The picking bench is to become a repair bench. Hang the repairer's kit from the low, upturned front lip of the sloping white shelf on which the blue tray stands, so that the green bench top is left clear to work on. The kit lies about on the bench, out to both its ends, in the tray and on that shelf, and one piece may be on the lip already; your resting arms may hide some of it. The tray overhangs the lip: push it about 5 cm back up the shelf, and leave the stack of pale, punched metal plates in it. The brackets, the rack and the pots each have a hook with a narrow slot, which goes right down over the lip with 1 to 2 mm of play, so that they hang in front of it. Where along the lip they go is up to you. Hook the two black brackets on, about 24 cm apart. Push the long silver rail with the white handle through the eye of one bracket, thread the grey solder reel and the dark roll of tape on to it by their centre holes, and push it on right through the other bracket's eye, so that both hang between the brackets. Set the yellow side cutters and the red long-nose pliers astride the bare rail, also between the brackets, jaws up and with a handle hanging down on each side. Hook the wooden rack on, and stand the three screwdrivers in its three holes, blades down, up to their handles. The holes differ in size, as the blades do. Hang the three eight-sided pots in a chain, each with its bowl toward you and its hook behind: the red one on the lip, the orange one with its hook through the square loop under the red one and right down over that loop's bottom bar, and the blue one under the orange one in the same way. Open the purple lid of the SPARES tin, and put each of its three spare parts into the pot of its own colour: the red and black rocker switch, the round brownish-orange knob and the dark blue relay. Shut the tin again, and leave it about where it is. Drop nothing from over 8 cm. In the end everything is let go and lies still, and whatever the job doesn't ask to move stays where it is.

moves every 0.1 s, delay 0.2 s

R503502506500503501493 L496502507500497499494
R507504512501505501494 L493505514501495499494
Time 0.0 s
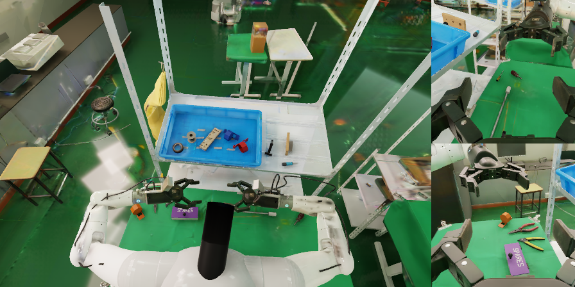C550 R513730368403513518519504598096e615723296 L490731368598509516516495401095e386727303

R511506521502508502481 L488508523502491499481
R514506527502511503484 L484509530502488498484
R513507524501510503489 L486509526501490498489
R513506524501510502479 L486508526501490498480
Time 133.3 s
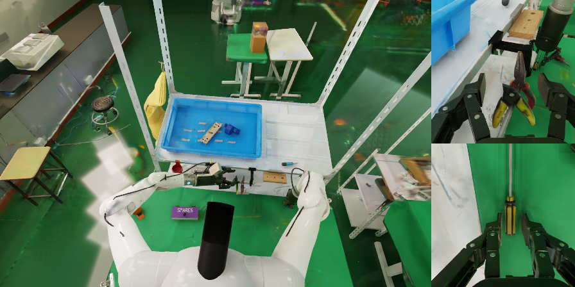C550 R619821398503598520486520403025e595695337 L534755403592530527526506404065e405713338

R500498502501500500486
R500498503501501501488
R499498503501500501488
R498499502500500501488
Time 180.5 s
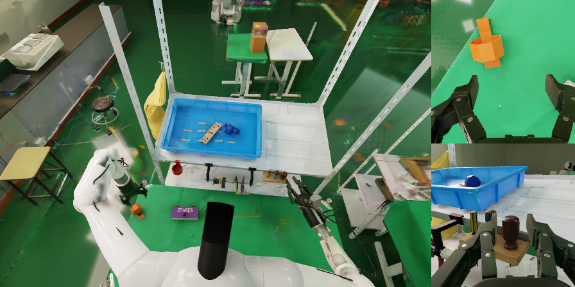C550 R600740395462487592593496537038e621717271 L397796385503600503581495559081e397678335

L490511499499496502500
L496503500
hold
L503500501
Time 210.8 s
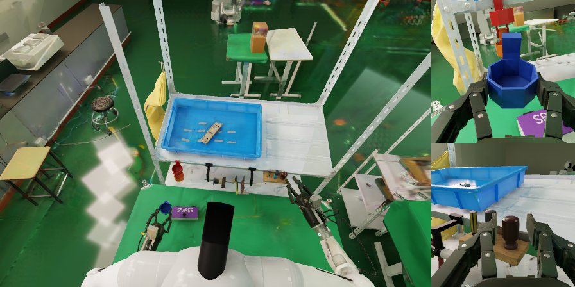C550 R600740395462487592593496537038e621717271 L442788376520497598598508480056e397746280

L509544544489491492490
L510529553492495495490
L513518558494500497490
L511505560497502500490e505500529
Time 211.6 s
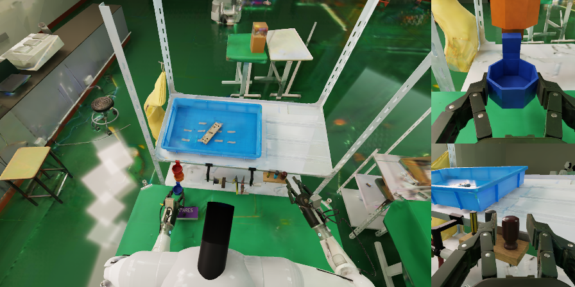C550 R600740395462487592593496537038e621717271 L452804416512514598599498488056e408752294

L501500504
hold
hold
L500501502
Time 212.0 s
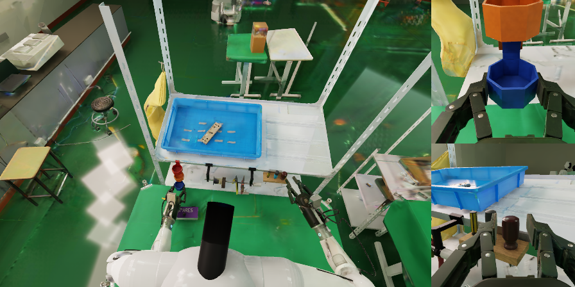C550 R600740395462487592593496537038e621717271 L453805420513515598599498487056e409752297

L501500504499499499490
L501498508
L502497510499499499490
L502497510
L502497509
L501498508
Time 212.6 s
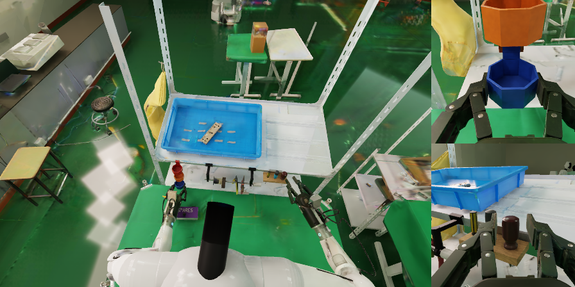C550 R600740395462487592593496537038e621717271 L454804423512516598599498489056e409752299

L501499507
L500502505
L500504504
L501506503
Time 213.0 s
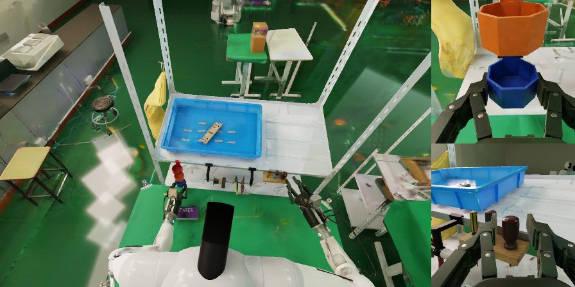C550 R600740395462487592593496537038e621717271 L454804425512516598599497489056e410752300

L502506502
L502505501
L502503501
L502501501
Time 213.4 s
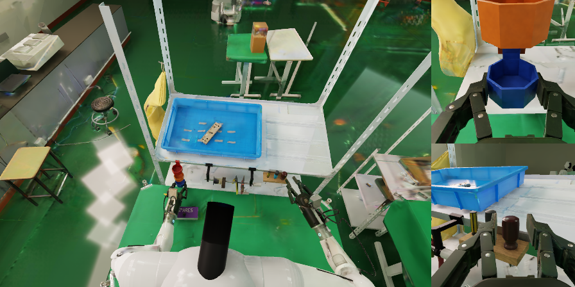C550 R600740395462487592593496537038e621717271 L454806426511516598599497489056e412753301

hold
hold
hold
hold
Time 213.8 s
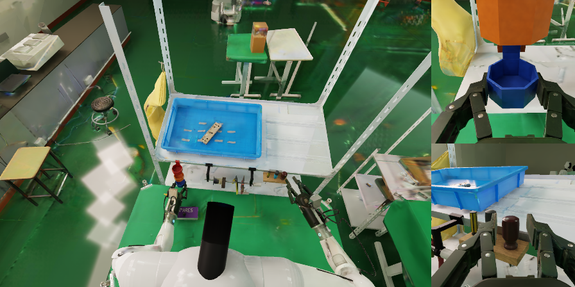C550 R600740395462487592593496537038e621717271 L454807426511516598599497489056e412753301

hold
hold
L500500500500500499514
L500500500500500499513
L500500500500500500511
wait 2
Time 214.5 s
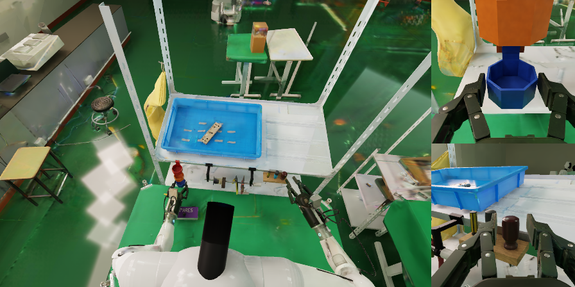C550 R600740395462487592593496537038e621717271 L454807426512516598599496489067e412753301

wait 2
L499500498
L499500496
L498500487
L497499480
L497498471500501501500
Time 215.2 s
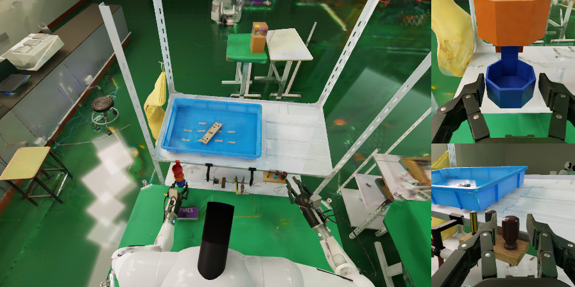C550 R600740395462487592593496537038e621717271 L455806424512516598599496489067e411753299

L496495465501503501500
L497492459504508502487
L498487456506513502487
L500485452506519504477
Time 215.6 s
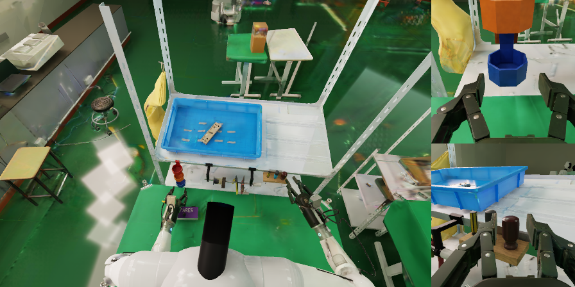C550 R600740395462487592593496537038e621717271 L454804411517513598599496483064e405750293

L501484450506523504484
L501494447501526504485
L503504444496528504493
L501513447492527505500
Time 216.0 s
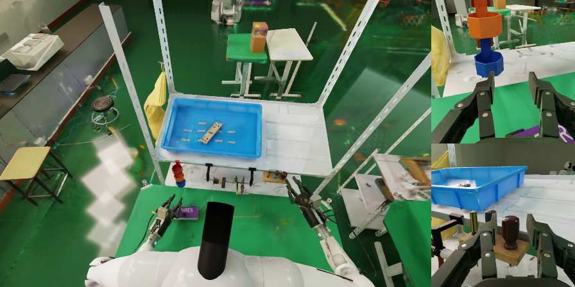C550 R600740395462487592593496537038e621717271 L454799390546508588588499453040e394742290

L501520449489526505500e486481507
L500517462490519504500e493489506
L499512474493513503500
L501504488497506501500
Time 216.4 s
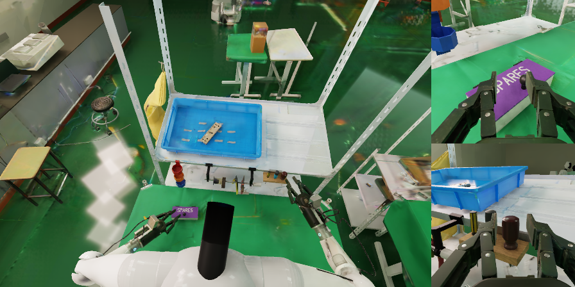C550 R600740395462487592593496537038e621717271 L453806370572522565568495427037e388734293

L501501497
hold
hold
hold
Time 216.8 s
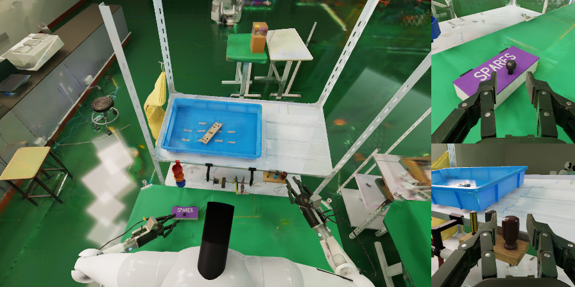C550 R600740395462487592593496537038e621717271 L454807367576525561564494423037e388733294

L503502503
L508503506
L513503510
L515503510
L513503509
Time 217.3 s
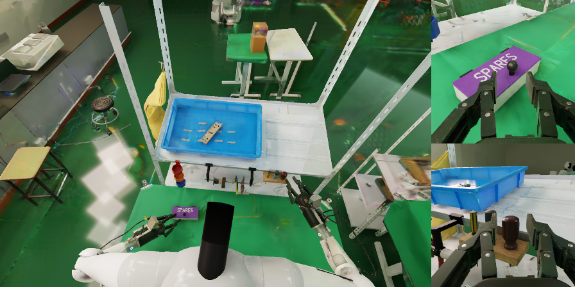C550 R600740395462487592593496537038e621717271 L456808369575525561564494423037e388734295

L508502505
L507502504
L507502504
L508501504
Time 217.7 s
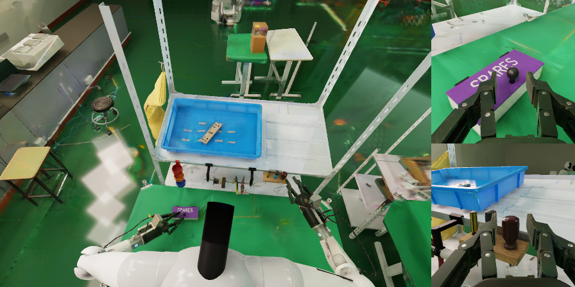C550 R600740395462487592593496537038e621717271 L460809372575525561564494423037e389734297

L507501504
L506501503
L506501503
L506501504
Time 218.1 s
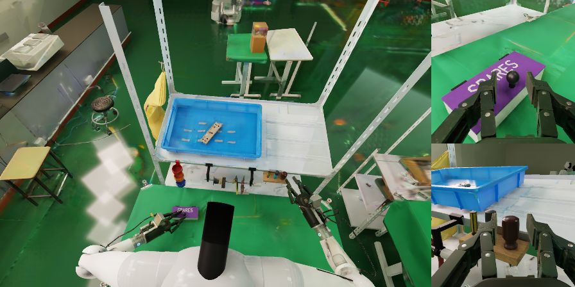C550 R600740395462487592593496537038e621717271 L462810374575525561564494423037e389735298

L505501502500500499463
L503500500499500499463
L501500500499500500476
L500500500500500500483
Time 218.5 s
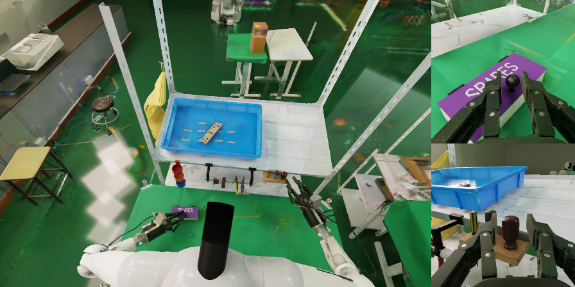C550 R600740395462487592593496537038e621717271 L464810374576525561564493423017e390735298

L500500500500500500483
L500500500500500500483
hold
hold
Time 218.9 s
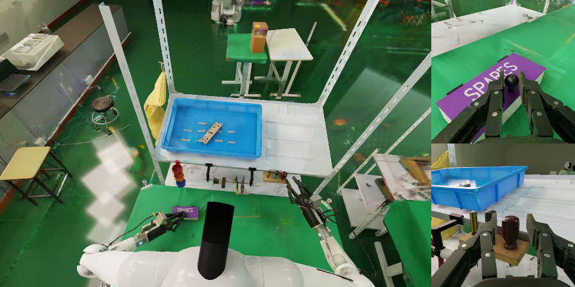C550 R600740395462487592593496537038e621717271 L464810375576525561564493423018e389733299

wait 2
L500499500497500500490
L500497501494500500490
L499495502489500500490
L499494503485500500490
L499493504483501500490
L498493504482501500490
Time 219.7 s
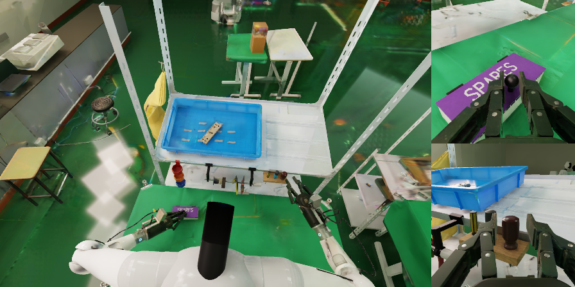C550 R600740395462487592593496537038e621717271 L464808375575533556564481426018e384724301

L498493505482501501490
L499493505482501502490
L499494506483501502490
L499494507483501501490
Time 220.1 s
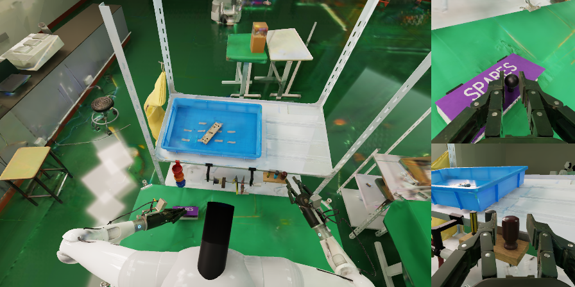C550 R600740395462487592593496537038e621717271 L464804378576548545564460434018e380710308

L500495507484502501490
L500496507486502501490
L500497505492501501504e508494517
L500498503496501501500
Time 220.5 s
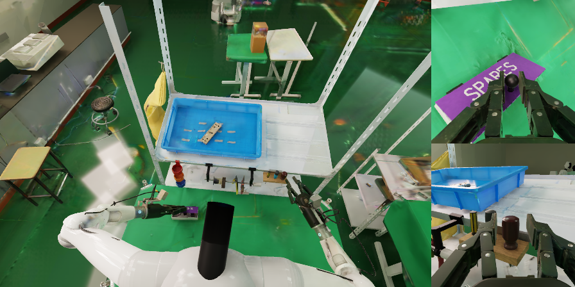C550 R600740395462487592593496537038e621717271 L464802380575558531564445446018e382701316

L500499501498501500514
hold
L501500500500500500496
L501500500500500500491
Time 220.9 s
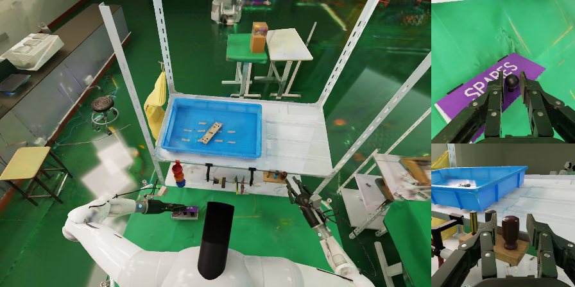C550 R600740395462487592593496537038e621717271 L463802381575560528564444447028e384700320

L501499500500500499493
hold
hold
hold
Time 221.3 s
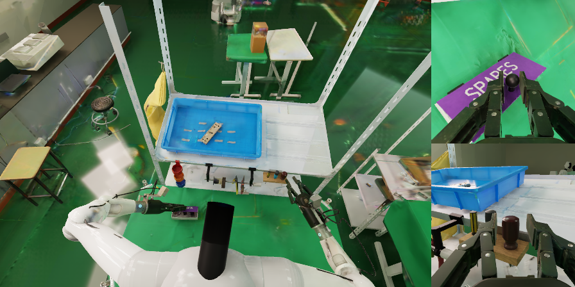C550 R600740395462487592593496537038e621717271 L463802381575560528564444447019e384700320

L502499500500500500510
L501499500500500500510
L500500500500500500508
hold
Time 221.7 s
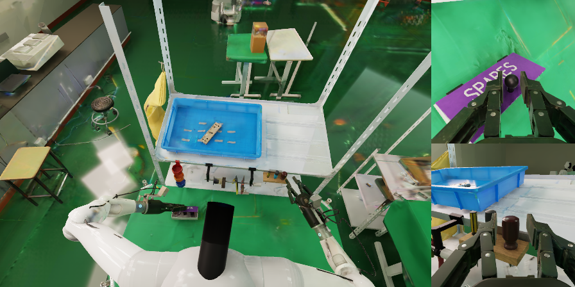C550 R600740395462487592593496537038e621717271 L464801381575559528564444447027e384700320

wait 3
L499499499
L498498499
L493494496
L489490493
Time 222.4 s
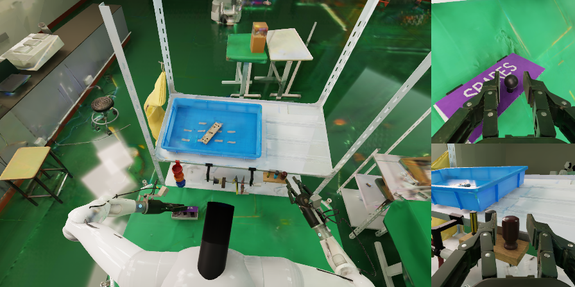C550 R600740395462487592593496537038e621717271 L463801381575559528564444447029e384699319

L489488488502500500490
L492487485504500500490
L496496485509500501483
L500504487514499501488
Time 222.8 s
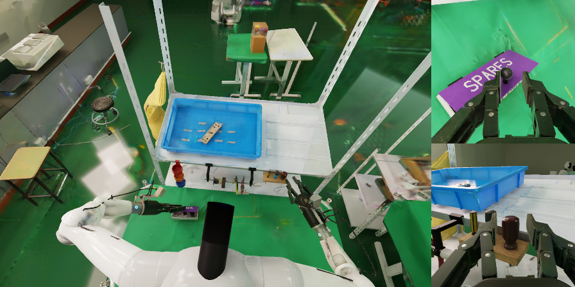C550 R600740395462487592593496537038e621717271 L460797377576558529563445445022e381698314

L503513487516498500492
L503517489518498499500
L504519491516498499500
L505519492514498499500
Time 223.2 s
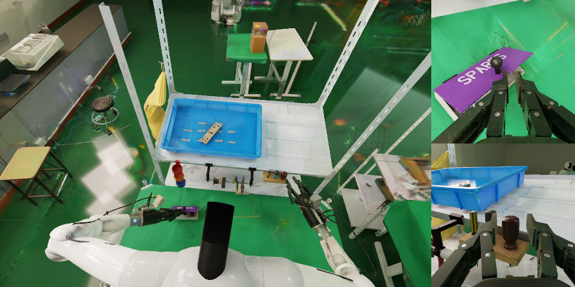C550 R600740395462487592593496537038e621717271 L461801372576549543563463431009e377704304

L506516500510498498500
L504515506506498498500
L502505513504500499500
L502497513
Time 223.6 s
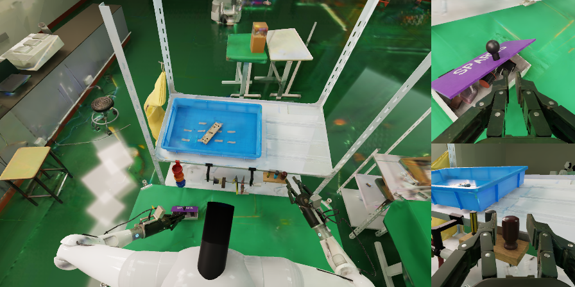C550 R600740395462487592593496537038e621717271 L462808371575541552564474428009e380715301

L501489514
L501487511
L500486513
L499487514
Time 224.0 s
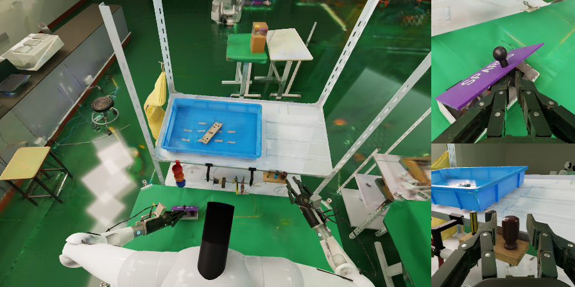C550 R600740395462487592593496537038e621717271 L463805376576539552563474427009e381716304

L499490515e498495500
L499492514e499498501
L499496511
L499498509
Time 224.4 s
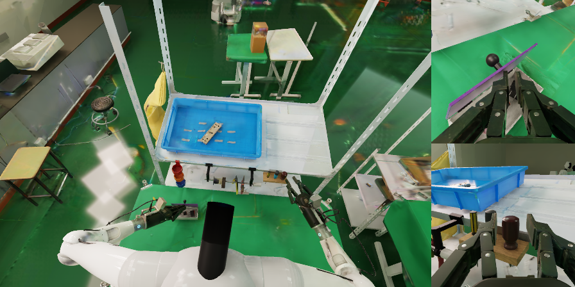C550 R600740395462487592593496537038e621717271 L463801382576539552563474427009e380714305

L500499508
L500499508
L501498507
L501499505
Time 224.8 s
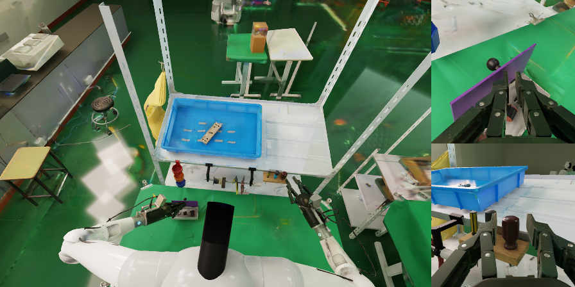C550 R600740395462487592593496537038e621717271 L463800385576540552564474427009e381714306

L500500505
L500500506
L501499504
hold
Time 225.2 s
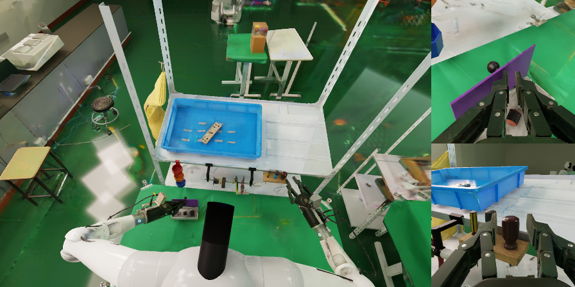C550 R600740395462487592593496537038e621717271 L463800388576540552564474427009e381714307

hold
hold
L501497496
L501495492
L498494487495499500500
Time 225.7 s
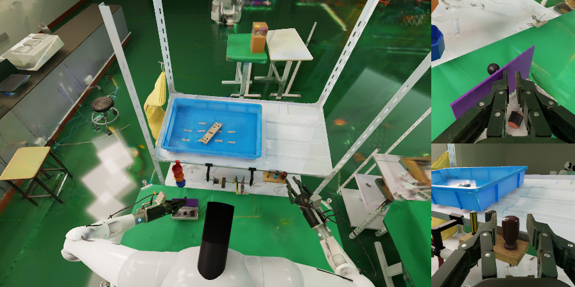C550 R600740395462487592593496537038e621717271 L464799387576539552563474427009e381713307

L497494484490499500500
L496496488482499502516
L495500492474498503516
L494501498471496506518
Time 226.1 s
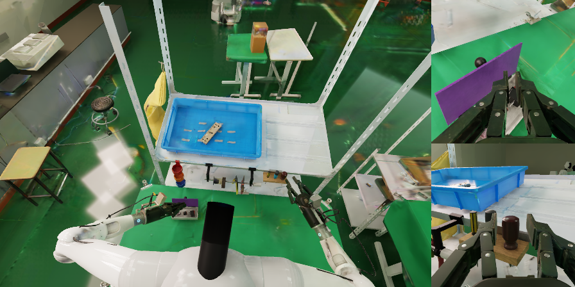C550 R600740395462487592593496537038e621717271 L463798381575548545564461434013e379705307

L494505499468495508509
L494505499466491511505e526447551
L492505500466487515500e539443558
L491505499467483519500e553437559
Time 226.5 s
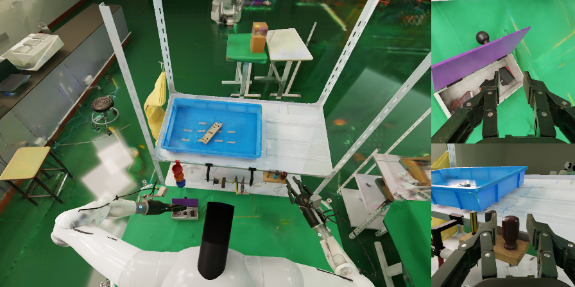C550 R600740395462487592593496537038e621717271 L462799380568568527572443462030e385689320

L491504500469481521500e568440560
L491504500475480522500e575448551
L494503500481481522500e576461541
L498502499488487515500
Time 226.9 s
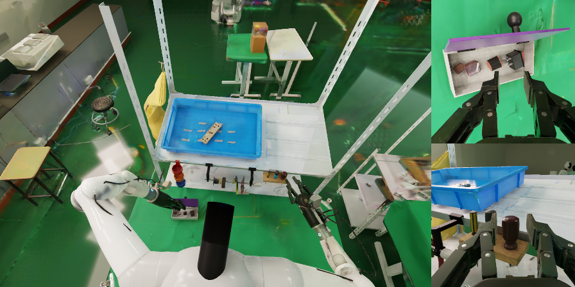C550 R600740395462487592593496537038e621717271 L460801380542590508590457507030e404671338

L498502499493493510500
L498502500497496505500
Le502500501
Le495501499
